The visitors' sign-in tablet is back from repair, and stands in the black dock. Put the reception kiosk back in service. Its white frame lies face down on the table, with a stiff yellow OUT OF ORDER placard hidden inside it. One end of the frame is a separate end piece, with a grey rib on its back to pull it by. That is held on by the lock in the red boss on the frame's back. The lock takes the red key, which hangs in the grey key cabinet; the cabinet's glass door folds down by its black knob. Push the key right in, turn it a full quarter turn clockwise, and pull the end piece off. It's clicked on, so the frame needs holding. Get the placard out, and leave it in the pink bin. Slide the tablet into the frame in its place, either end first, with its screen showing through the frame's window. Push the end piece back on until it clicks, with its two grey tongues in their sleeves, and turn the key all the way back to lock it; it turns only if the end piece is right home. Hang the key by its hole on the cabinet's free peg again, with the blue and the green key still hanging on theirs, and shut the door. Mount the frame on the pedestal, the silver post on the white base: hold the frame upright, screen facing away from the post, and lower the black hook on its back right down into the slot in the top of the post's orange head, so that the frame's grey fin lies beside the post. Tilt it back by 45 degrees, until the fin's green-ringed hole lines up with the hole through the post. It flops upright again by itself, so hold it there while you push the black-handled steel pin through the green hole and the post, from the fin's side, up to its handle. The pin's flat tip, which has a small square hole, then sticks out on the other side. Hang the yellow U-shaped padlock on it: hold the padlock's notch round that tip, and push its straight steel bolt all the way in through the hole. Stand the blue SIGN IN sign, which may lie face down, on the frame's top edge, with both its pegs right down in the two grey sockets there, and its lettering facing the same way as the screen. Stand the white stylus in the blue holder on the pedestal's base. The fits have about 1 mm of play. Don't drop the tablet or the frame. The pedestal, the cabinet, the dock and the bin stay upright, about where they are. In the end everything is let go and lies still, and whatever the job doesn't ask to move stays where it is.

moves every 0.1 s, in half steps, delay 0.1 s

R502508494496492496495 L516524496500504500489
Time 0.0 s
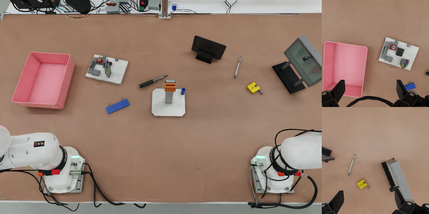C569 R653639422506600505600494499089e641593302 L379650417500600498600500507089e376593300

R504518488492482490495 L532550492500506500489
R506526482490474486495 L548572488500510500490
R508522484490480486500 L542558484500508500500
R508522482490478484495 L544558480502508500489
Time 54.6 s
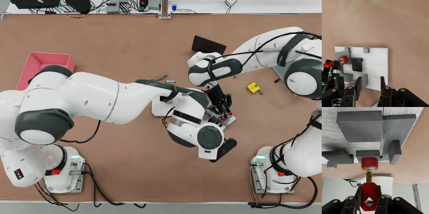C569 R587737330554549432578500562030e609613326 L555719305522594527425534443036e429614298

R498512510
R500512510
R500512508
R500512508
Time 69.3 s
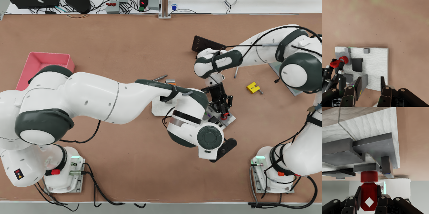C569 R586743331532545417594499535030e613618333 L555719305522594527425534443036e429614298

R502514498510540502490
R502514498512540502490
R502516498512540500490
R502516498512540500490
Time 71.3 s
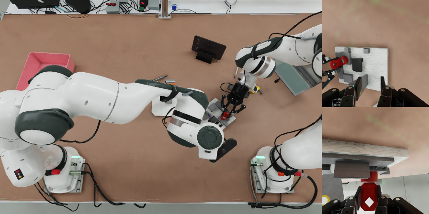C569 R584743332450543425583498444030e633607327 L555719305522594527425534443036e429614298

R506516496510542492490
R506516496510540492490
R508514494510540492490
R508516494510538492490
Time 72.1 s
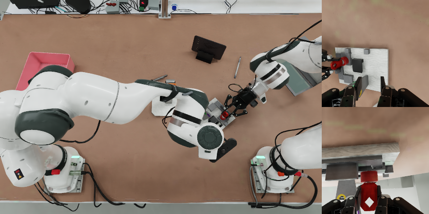C569 R583743332428544446558496419030e637603322 L555719305522594527425534443036e429614298

R514514492510510492490
R514514492508506492490
R514514492508504492490
R514514492508504492490
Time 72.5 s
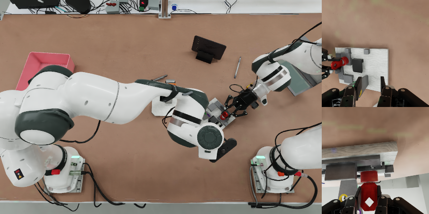C569 R583743332426544448556496417030e637602321 L555719305522594527425534443036e429614298

R514514492508504492490
R514514492508504492490
R514514492508504492490
R508508494508488492490
R502500498510472492490
R502502498510472492518
R502500498508476492518
R506502492504486492518
R512504486500490492514
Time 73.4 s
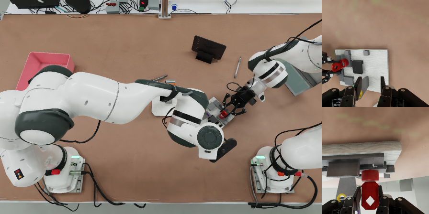C569 R581742334431546444563499422041e635602321 L555719305522594527425534443036e429614298

R518506480500492492500
R518506480498492492500
R514504482500494494500
R510500486
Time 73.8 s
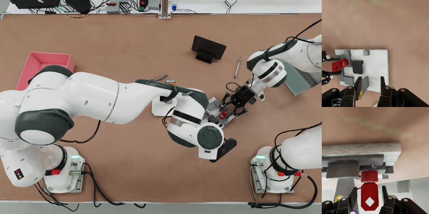C569 R582743333434548442565498424048e635602321 L555719305522594527425534443036e429614298

R506498490
R506496494
R504494498
R502494500
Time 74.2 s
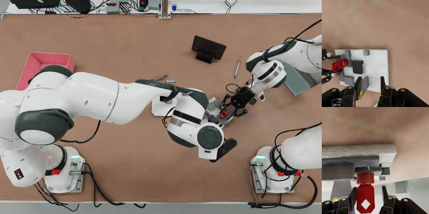C569 R583743332435549441566497425048e635602321 L555719305522594527425534443036e429614298

R500494500
R516482514 L504506528492500508500
R532470528 L510510556482498514500
R532468532 L512510558480498516500
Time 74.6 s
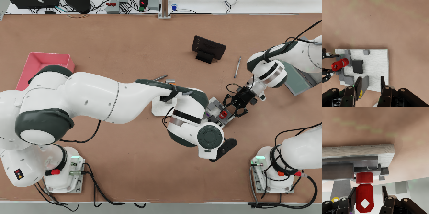C569 R585743333436550441566497425048e636601319 L555719307520594526424532443036e430614299

R532470544504504498500 L524518572474498518500
R532476554508504494500 L532530572468498520500
R522484544506502494500 L532534552470500518500
R516498552514502488514 L538538554466498518500
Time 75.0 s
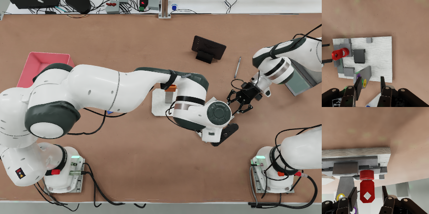C569 R589740338436553444565498424048e637599316 L555718319512597521423522440036e432618303

R512512560520504480514 L540538556462498518500
R508516552520504482514 L536532542466498514500
R496522542520502482507 L536542538470498512500
R488526530518502482505 L532554526472498508500
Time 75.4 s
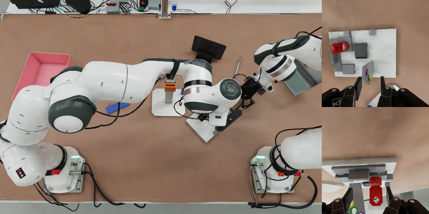C569 R592741347440564452563500422063e637598313 L557722330502600510422508438036e438629309

R486526518514502486505 L526550510476498506500
R478526502508502492500 L522552498480498504500
R474524492 L518550490484500502500
R470524490 L514544484486500500500
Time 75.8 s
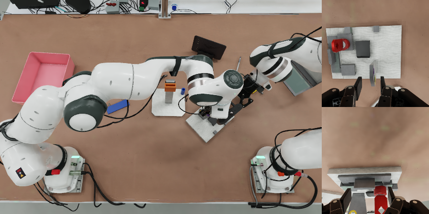C569 R592745348446571455564500423068e635597312 L559728333499600505422502437036e442637311

R468524492 L512540484488500500500
R468524494 L512534488490500500500
R468524496 L512532490490500498500
R468526498 L514534492490500498500
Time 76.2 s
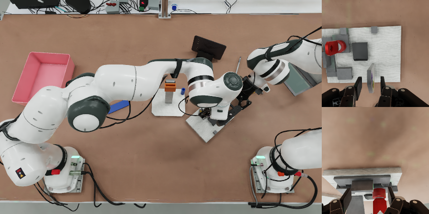C569 R590747346447572456564500423068e634597312 L559731332498600503422501437036e443640311

R468528498 L514536494490500498500
R468530498 L514536494492498498500
R472528500498502506500 L514532496492498498500
R476526502498502506500 L516526496492498496500
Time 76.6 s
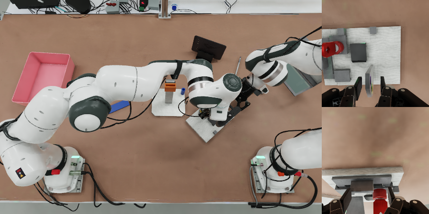C569 R589748345447572456563500423068e634597312 L559733331498600503422500437036e443640311

R478524504498502506500 L514520498492498496500
R478522506498504506500 L514518498492498496500
R478522506498504506500 L512518498492498498500
R478522506498504506500 L512518498492498498500
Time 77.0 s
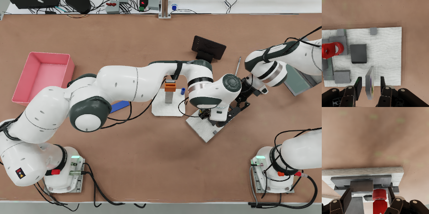C569 R588748345446572457563500422068e633597313 L559734331498600502422500437036e444641311

R482522504 L510516498492500498500
R486520502 L510512494494500498500
R492518502 L508506492
R498508506 L504500494
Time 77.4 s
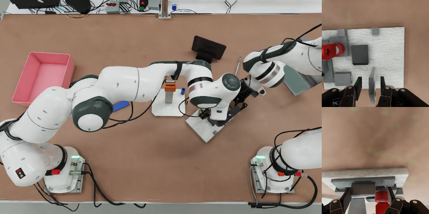C569 R586750345445571456562500422068e633599315 L560736332499600501423499437036e444643312

R502498510 L502494496
R504490508 L498494498
R504490504 L496496500
R502490498 L494498500
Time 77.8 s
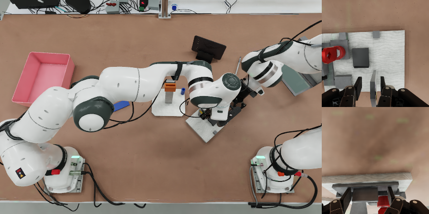C569 R586752346444571456562500422068e632600317 L561736331500600499422499437036e445644312

R502490494 L494498502
R500490494 L494498502
R500490494 L494498502
R500490494 L494498500
R500490494 L494498500
R500490494 L494498498
R502492494 L494498498
R502494494 L494498498
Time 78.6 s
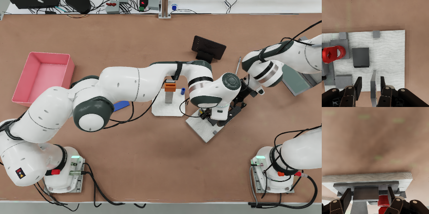C569 R586751346444571457562501422068e632600317 L561736331500600499422499437036e445644312

R502496496 L494498498
L494498500
L494498500
L496496500
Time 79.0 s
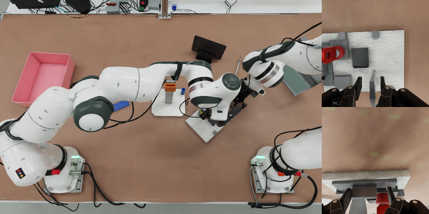C569 R586751345444571457562501422068e633599316 L561737331499600499422499437036e444644312

L496496500
L498496500
hold
hold
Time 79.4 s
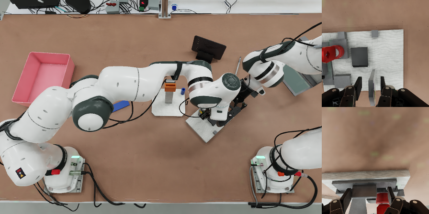C569 R586751345444571457562501422068e633599316 L560736331499600499422499437036e444644312

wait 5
L498502504500494500500
L494502506500488500500
L494502506500490500500
L496502504500492500500
